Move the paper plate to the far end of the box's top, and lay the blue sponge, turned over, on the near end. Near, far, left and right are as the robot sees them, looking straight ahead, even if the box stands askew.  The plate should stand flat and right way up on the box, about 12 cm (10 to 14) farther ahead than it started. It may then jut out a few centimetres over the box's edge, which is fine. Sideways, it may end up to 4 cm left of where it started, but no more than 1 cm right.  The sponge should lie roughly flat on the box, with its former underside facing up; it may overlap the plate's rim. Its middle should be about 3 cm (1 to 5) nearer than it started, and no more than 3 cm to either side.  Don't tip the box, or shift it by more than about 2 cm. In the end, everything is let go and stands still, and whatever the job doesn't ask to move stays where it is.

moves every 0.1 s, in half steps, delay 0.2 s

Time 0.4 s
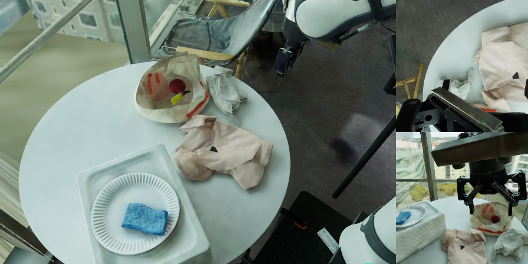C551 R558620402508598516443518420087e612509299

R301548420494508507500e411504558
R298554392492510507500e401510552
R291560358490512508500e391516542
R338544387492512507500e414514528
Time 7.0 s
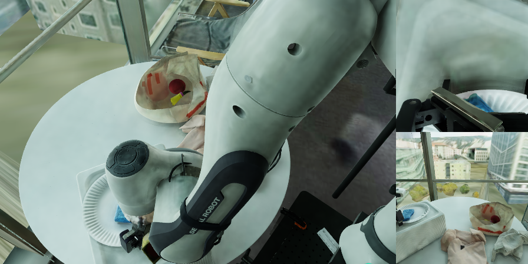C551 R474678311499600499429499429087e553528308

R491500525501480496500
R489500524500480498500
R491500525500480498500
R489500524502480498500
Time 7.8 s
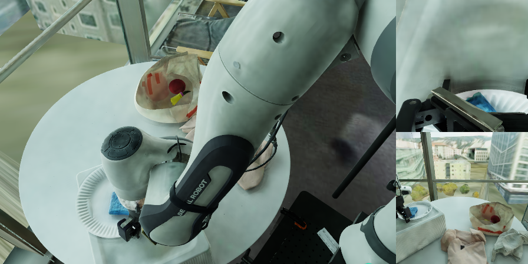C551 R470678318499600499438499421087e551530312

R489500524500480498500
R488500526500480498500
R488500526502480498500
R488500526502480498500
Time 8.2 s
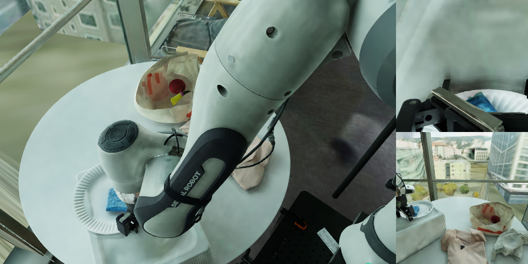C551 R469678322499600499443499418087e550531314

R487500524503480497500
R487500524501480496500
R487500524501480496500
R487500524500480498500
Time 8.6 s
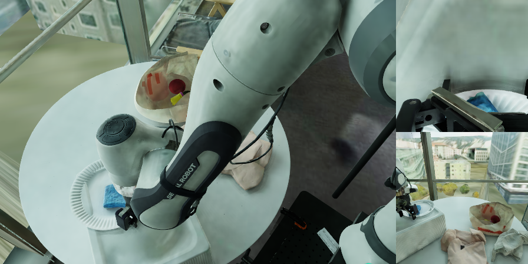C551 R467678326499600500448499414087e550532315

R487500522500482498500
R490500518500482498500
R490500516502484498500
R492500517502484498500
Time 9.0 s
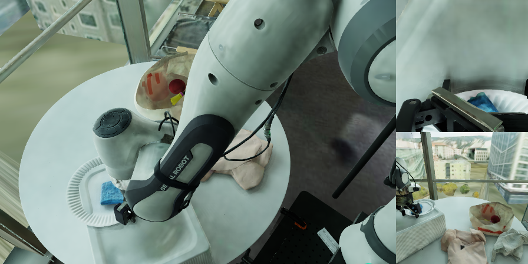C551 R465678329499600499453499412087e549533317

R492500517502484498500
R495498511501486496500
R496498507501488496500
R499498504500490498500
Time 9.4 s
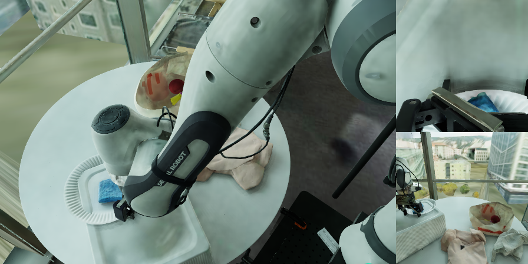C551 R463678332499600499457499410087e548534318

R500498500502492498500
R502500500502492498500
R502500500502492498500
R502500500500494498500
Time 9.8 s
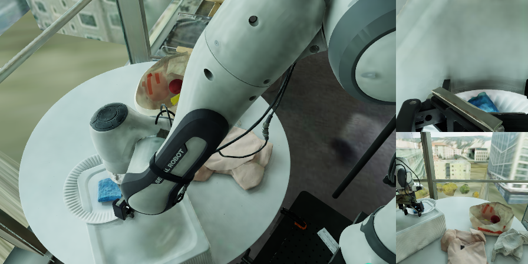C551 R463678332500600499458499409087e548534319

hold
hold
hold
hold
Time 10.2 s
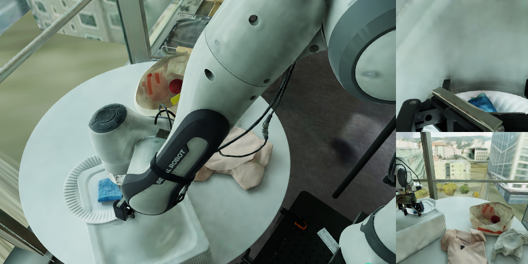C551 R463678332500600500460500408087e548534319

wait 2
R506482493
R510464490
R511448488489512502500
R512436490479524504500
R516434493470536506500
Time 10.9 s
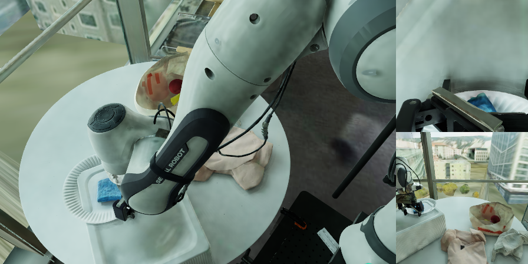C551 R463677332501600499461500408087e549534320

R517436498466540505500
R521444496464542504500
R522448494464542504500
R520454492464544506500
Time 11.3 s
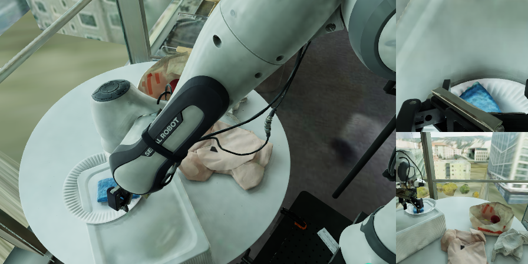C551 R462670331497599486447486416087e553531323

R520456492464544506500
R520460494466544505500
R519462496466544505500
R519466498467546503500
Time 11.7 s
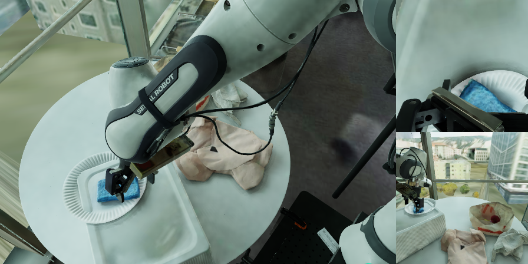C551 R462664332490594469431470434087e558529327

R518468500467546503500
R518472502467546503500
R518474504469546503500
R517478506469548501500
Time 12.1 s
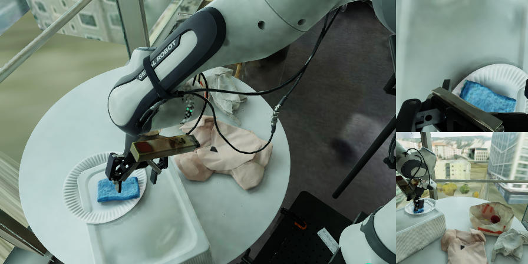C551 R462659332478586455419458460087e562528331

R519480506469548501500
R519482506469548499500
R519484506469548499500
R519488508469550499500
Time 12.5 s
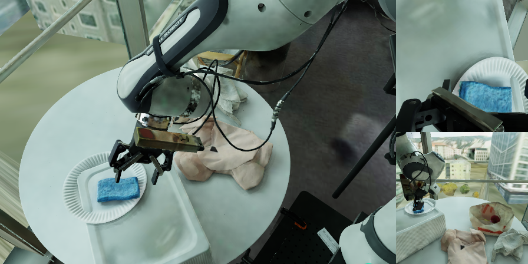C551 R461657334467579448414452483087e564527333

R519490508472550498500
R520494511472550498500
R520496511472550496500
R522498513472550496500
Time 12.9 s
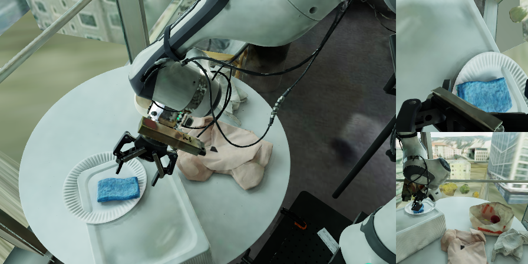C551 R461655335453569445414451512087e566527336

R521502515472552496500
R521506515473552494500
R521510515473552492500
R523514515475552491500
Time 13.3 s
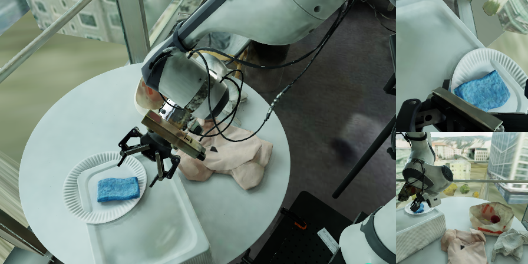C551 R460654337440560447420455539087e568527337

R523516515475552491500
R523520515476552489500
R526524514476552487500
R528528514477554485500
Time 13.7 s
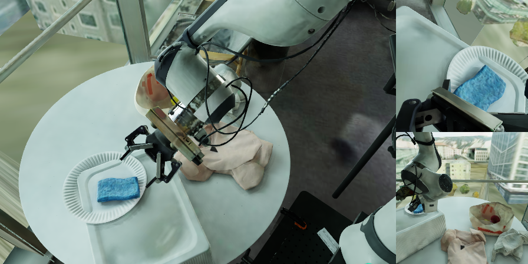C551 R459654338429553454432463563087e569527338

R528532514475554484500
R530534513475552482500
R530536511475552482500
R531536509476552480500
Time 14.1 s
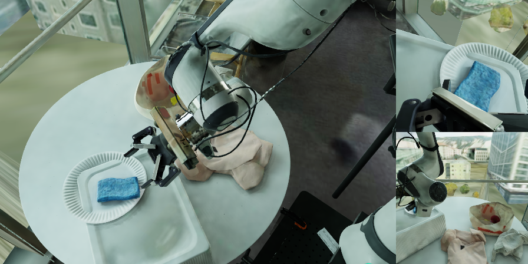C551 R458655340420549465449475582087e569527338

R531538507476552480500
R532542503474552478500
R533544501474550478500
R532540495482536480500
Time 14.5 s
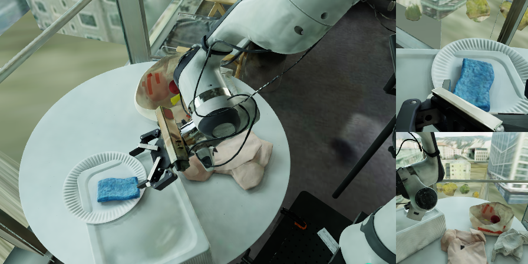C551 R458656343415548479471489595087e569527338

R532534493489522483500
R532530493495512485500
R534528493497508485500
R534528493499506485500
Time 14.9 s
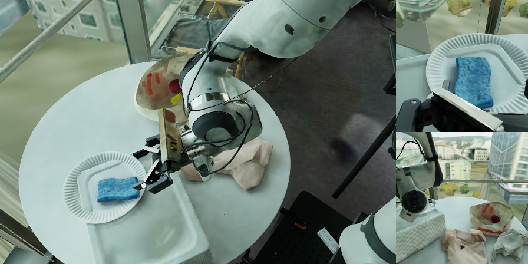C551 R458658343414549489486498599087e568527337

R534528493499506487500
R528522492498504489500
R519514496499502494500
R512506501
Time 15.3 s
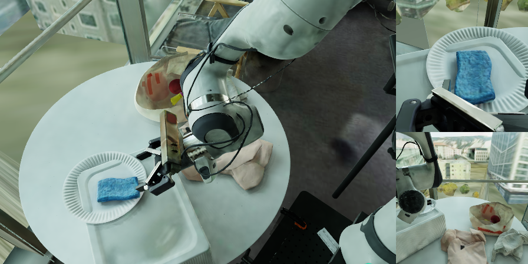C551 R460660342415552490488500599087e568527337

R505498505
R501496504
R500494502
R500494500
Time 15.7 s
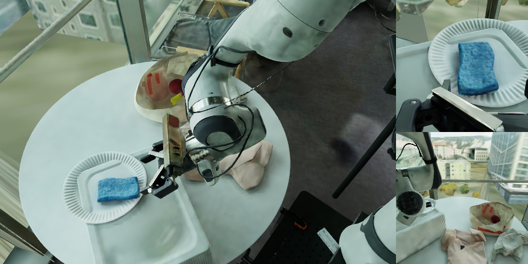C551 R462662342417554490489501599087e567527337

R500494500
R500496500
hold
hold
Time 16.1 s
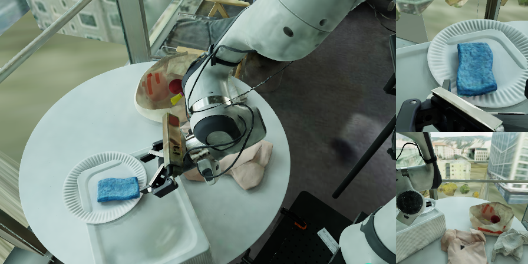C551 R462661342417554491489500599087e567527336

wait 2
R488516491
R478530487500502500500
R473538484
R468544487
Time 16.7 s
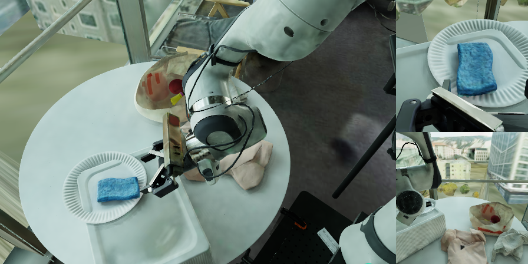C551 R462662342417555491489500599087e567527336

R464546496
R464544504
R466540507
R470536508
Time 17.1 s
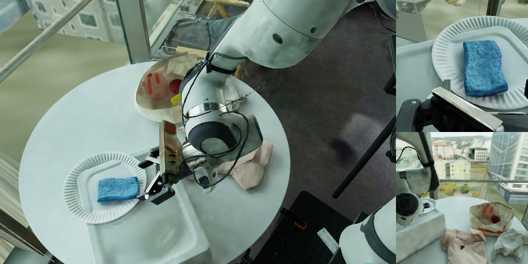C551 R460665339417555491490500599087e564529336

R472534506
R474532505
R475534503
R477530503
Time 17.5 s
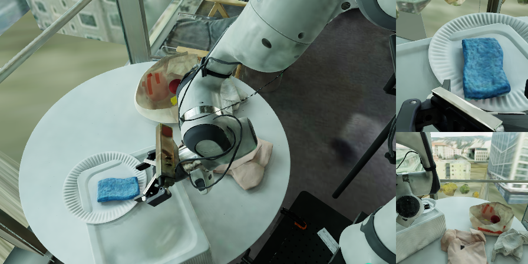C551 R458668339417555491490500599087e562532338

R481524504
R483520504
R485516505
R485514505
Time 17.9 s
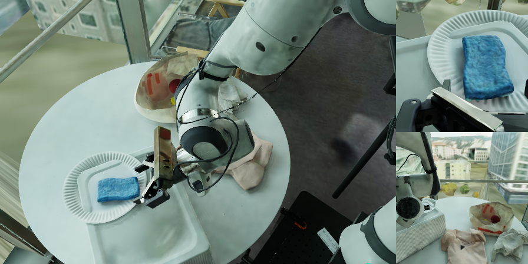C551 R457670339417555491490501599087e560533339

R485514505
R487514503
R491512502
R494508501
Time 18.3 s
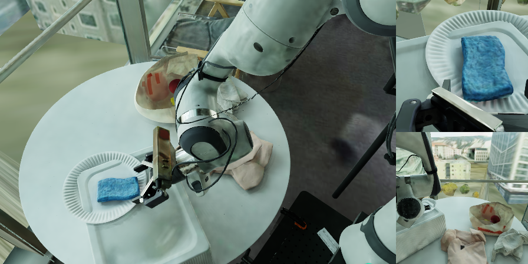C551 R456671340417555491490500599087e559534340

hold
hold
R502494500
R502494500
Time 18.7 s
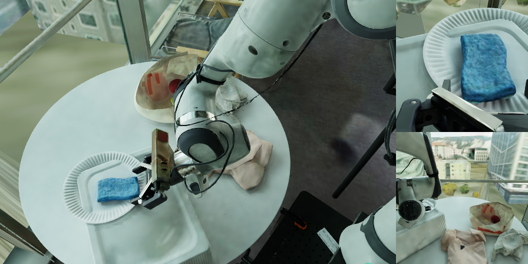C551 R455673340417555491490500599087e558536341

R504494501
R504494501
R504494501
R504494501
R504494501
R504494499
R504496499
R504498499498500500460
R503500497498500500460
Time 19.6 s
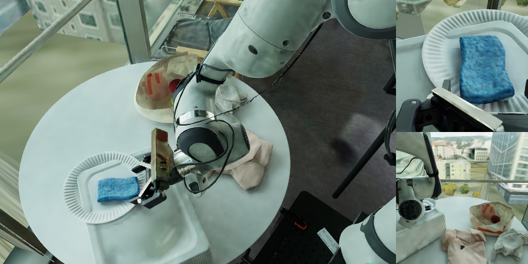C551 R454672340416554491490500599087e558536341

R503500497498500500460
R500500498498502500460
R498500498498502500460
R497500497498502500460
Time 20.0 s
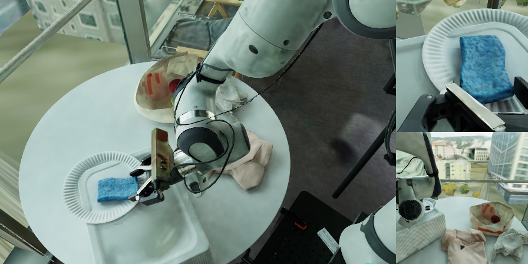C551 R454672340416554492490499599061e558536341

R497500497498500500460
R497500497498500500460
R497476497498500500460
R497452497
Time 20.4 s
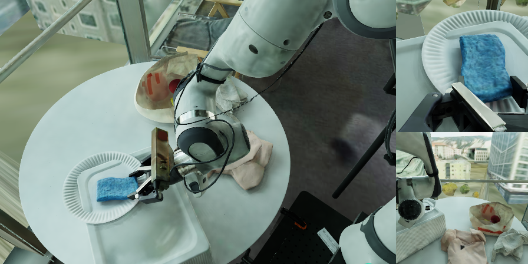C551 R454672340416554492490500599056e559536341

R501414484
R509384467
R513404468
R515434477
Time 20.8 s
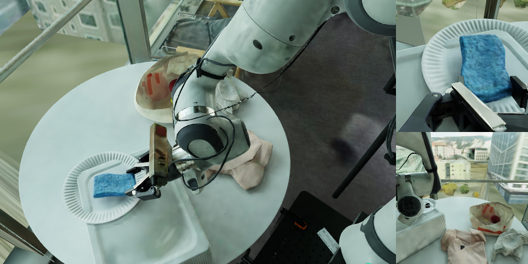C551 R453666340416553492491500600056e561533338

R517470487
R514496493
R507506495
R498506498
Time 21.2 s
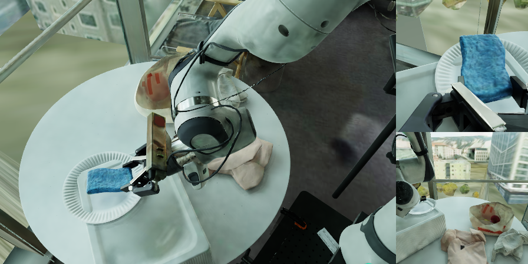C551 R454655337416553492490499600056e566525331

R494504501
R492502500
R492502500
R492504500
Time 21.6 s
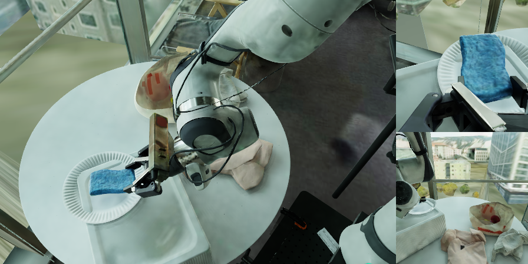C551 R456655337416554492490500600056e566525331

R492504500
R493504503
R495504503
R498502502
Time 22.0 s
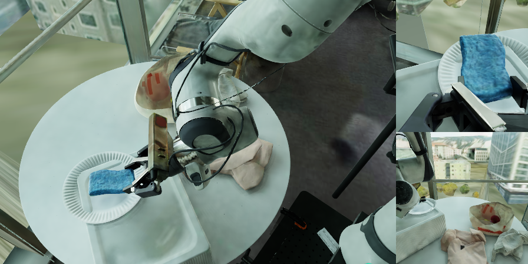C551 R455655336416554491490500600056e566525331

hold
hold
R507496479502486500490
R511494457502470500490
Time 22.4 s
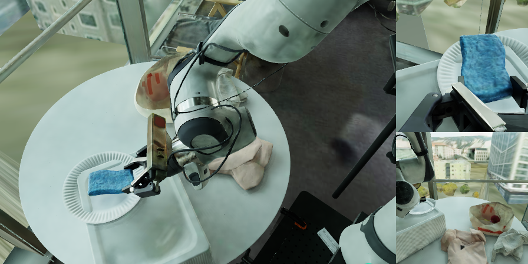C551 R455656337417554491490501600056e566525332

R518492438500460500490
R522490429498456500490
R527490424498454500490
R530488420498454502490
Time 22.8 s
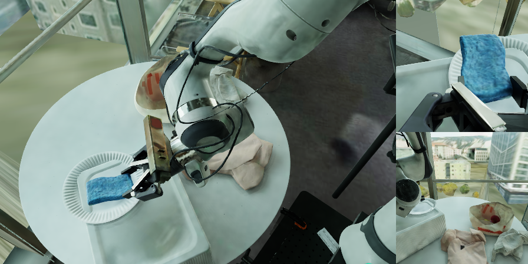C551 R455655332419555480475499597056e566525332

R530484419495452503490
R532484417495452503490
R534482417495452503490
R536482418496452501490
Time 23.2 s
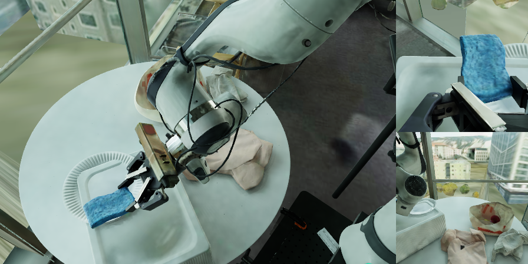C551 R457655322427556461453499588056e567525332

R537480416496452501490
R539480416494452501490
R539480414494452501490
R537480414494450499490
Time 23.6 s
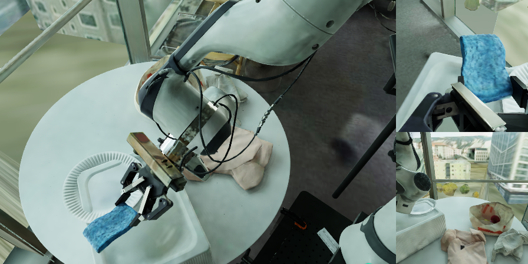C551 R460654311438556444432498574056e567525332

R528484437518440529490
R518486457540430560490
R512488474555422586490
R513490480562416600490
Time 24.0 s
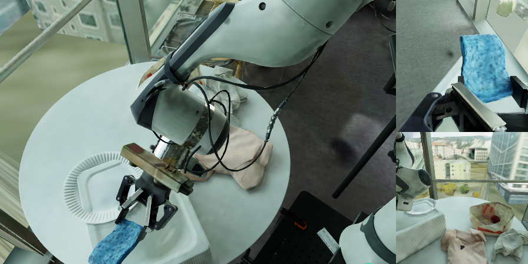C551 R463653302452556433415490553056e567525332

R512492484565414604490
R511492486567412607490
R513492487569412607490
R513494488569412607490
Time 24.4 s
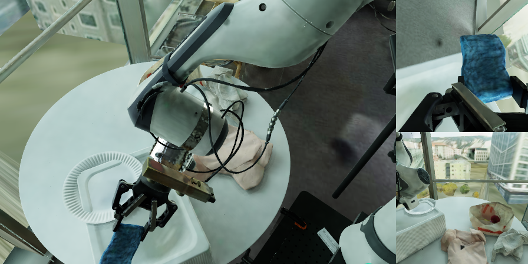C551 R463652301453556431420440506056e566525332

R512494490569412607490
R514496493571412608490
R514498493571412608490
R514500493571412608490
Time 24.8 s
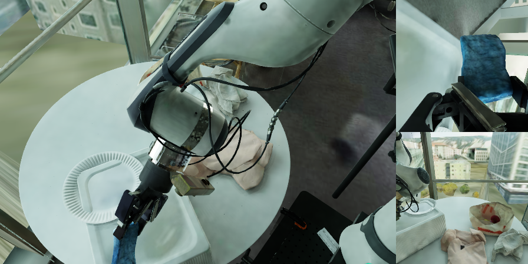C551 R463652300453555431470416454056e567525332

R516502493573412608490
R516504491572412610490
R516504491572412610490
R516506491572412610490
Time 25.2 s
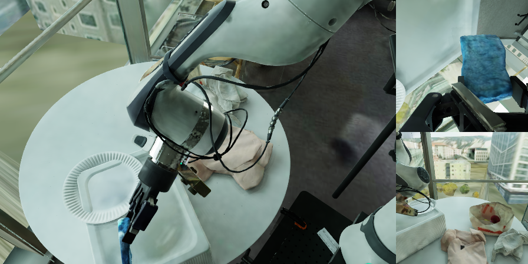C551 R463651301454555431537441428056e567525332

R522522501552436579490
R528536510531460548490
R540540523515480524490
R546540535506488511490
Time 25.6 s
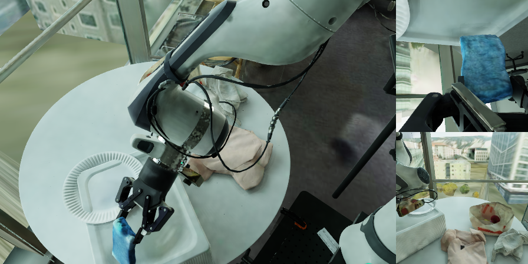C551 R463652301453555431579491439056e568525334

R553538546503492507490
R556536553501494506490
R558542554501494504490
R561548550501494504490
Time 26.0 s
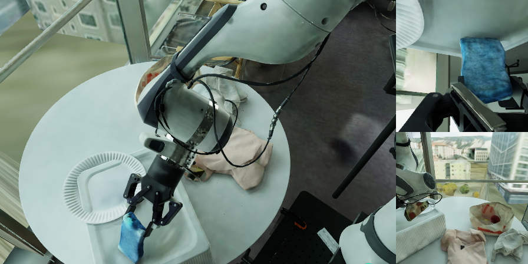C551 R466656307453555431582498443056e568528338

R552542532502494502490
R546542522500494502490
R542542513500492502490e503520531
R540542513500492502490e503522531
